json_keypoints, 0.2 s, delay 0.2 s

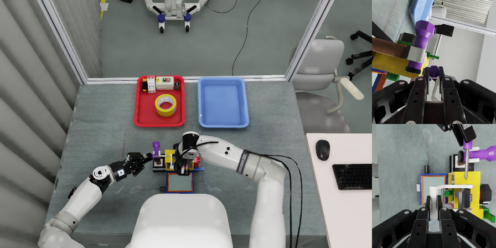R 402 12 220, -1 26 -97, 100 1 -1, 13. L 459 131 178, 50 -85 -13, 26 1 97, 16. Camera -14 -23 1292, 49 0 -87, 1 -100 0
{"right": {"points": [402.8, -19.0, 336.5, 385.1, 11.3, 220.6, 418.1, 11.8, 220.3]}, "left": {"points": [398.2, 233.3, 193.5, 463.4, 130.9, 195.3, 454.0, 130.7, 160.7]}}

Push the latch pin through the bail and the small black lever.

{"right": {"points": [402.9, -19.1, 327.4, 391.6, 11.4, 211.5, 411.6, 11.7, 211.3]}, "left": {"points": [398.1, 233.3, 193.4, 461.2, 130.9, 187.7, 456.0, 130.7, 168.4]}}
